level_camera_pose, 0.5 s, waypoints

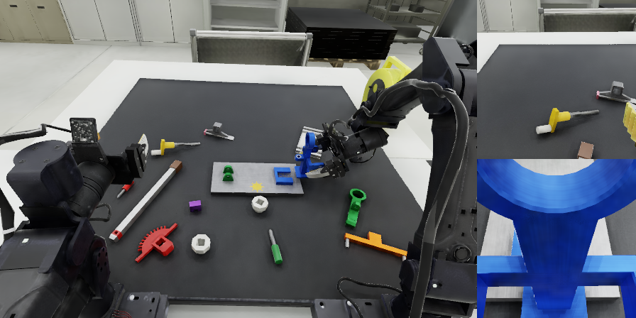R 206 456 518, -84 54 0, -1 -2 100, 80. L -226 308 405, 3 4 100, 100 -1 -3, 88. Camera 522, 2 65 76, 100 -4 0
R552614379416554500499498600080 L444577351503504600600499497088

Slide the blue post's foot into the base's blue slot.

R551617378414552498498500600039 L443577351
